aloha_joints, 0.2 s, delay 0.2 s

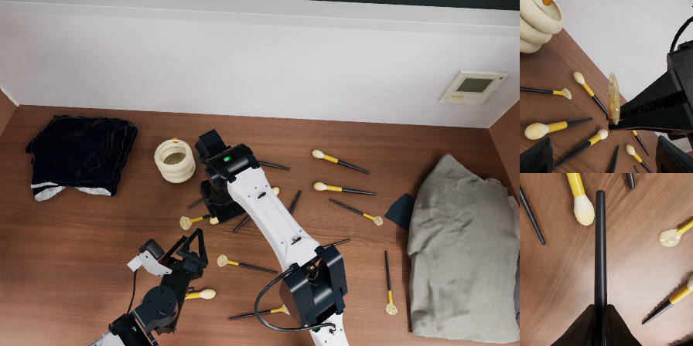R joints 36 129 127 -80 -14 95, 354 58 154, -4 27 -96, -85 -52 -11, 6. L joints -46 64 9 44 -37 -60, 283 106 170, 98 -14 -15, 4 -59 80, 64. Camera 65 -45 903, 47 0 -88, 5 -100 2
[-0.805, 1.117, 0.161, 0.775, -0.642, -1.056, 0.70, 0.630, 2.257, 2.215, -1.398, -0.242, 1.654, 0.07]

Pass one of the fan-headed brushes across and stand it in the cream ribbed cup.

[-0.742, 1.274, 0.228, 0.885, -0.580, -1.037, 0.70, 0.630, 2.257, 2.215, -1.399, -0.242, 1.654, 0.00]
